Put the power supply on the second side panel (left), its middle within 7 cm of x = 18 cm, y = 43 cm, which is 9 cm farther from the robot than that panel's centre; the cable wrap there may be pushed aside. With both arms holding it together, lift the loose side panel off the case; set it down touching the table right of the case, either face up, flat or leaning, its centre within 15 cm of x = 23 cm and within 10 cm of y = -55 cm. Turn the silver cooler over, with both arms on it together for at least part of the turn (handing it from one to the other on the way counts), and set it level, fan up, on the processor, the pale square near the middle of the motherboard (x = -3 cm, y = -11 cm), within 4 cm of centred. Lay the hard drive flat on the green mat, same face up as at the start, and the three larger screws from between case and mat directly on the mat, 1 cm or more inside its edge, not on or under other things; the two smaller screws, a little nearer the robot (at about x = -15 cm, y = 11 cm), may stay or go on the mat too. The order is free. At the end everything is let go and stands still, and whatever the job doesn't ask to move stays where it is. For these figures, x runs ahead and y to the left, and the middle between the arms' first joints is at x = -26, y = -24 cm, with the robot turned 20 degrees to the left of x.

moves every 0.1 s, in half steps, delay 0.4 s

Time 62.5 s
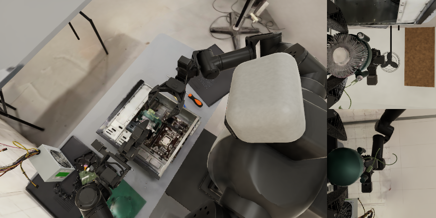C570 R489672307443498418418504557092e609655372 L485677303556500583500400500085e481656187

hold
hold
R497504495
R490506490
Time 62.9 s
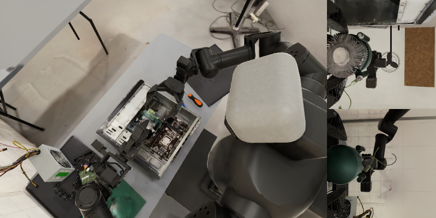C570 R487671307443500418418500557092e607655373 L485677303556500583500400500085e481656187

R490506485
R491504487
R493504490
R492502488 Le491488497
R492500488 Le489486498
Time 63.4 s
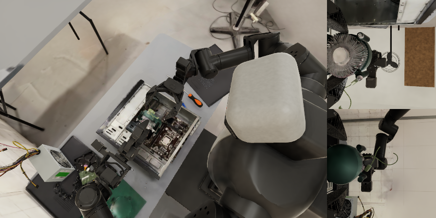C570 R487672306443500418418500557092e607655373 L485677303556500583500400500085e480656187

R493498490
R493498490
R493500490
R495500489
